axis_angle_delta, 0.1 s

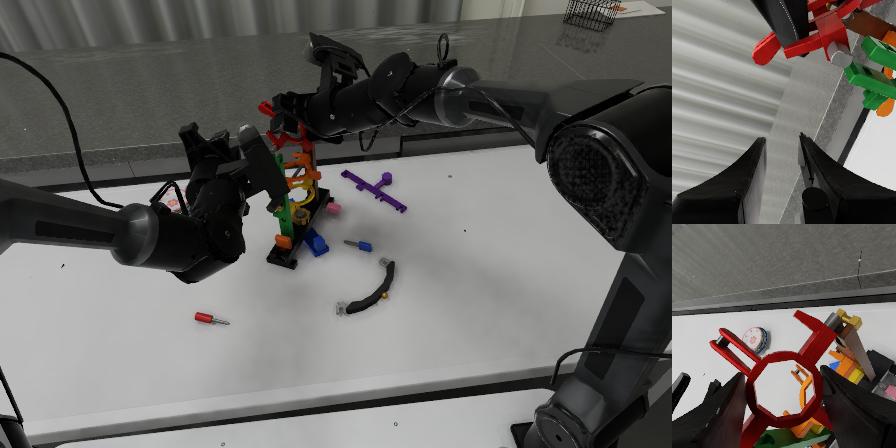R 418 -7 216, 54 61 -58, 32 -78 -54, 49. L 392 89 212, 99 -8 -7, -10 -32 -94, 24. Camera -172 -31 582, 72 -4 -70, -9 -99 -4

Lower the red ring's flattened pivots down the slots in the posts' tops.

right position: 0.0 -0.1 0.0; rotation: 0.92 -0.10 -0.38 0.5; gripper: 0.5
left gripper: 2.5
